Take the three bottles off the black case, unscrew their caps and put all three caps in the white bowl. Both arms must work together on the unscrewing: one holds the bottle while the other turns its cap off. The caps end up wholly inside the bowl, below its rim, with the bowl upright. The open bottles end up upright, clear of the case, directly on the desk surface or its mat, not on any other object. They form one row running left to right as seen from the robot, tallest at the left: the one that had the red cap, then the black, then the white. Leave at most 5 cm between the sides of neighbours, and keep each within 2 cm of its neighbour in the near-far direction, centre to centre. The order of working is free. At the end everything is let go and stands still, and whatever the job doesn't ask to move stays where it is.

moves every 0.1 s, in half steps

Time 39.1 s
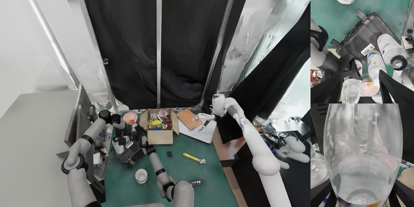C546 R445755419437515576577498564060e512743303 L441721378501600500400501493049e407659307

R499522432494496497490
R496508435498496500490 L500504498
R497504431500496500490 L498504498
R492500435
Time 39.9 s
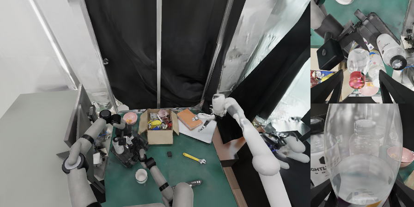C546 R440757393431517571572499570060e522752286 L441721378500600500400500494049e408658307

R501508468
R499502468498500500490
R495502465
R500504474498498500490 Le506490499
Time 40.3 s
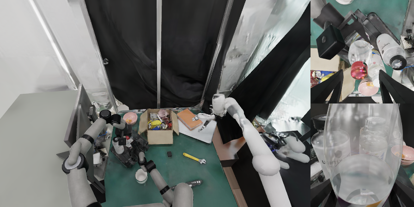C546 R439758386430517569570500571060e524753282 L441721378500600500400500493049e408658307

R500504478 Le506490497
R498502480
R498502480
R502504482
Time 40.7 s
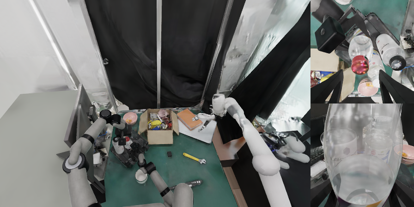C546 R439758383429517569570500572060e525754280 L441721378499600500400499493049e409657307

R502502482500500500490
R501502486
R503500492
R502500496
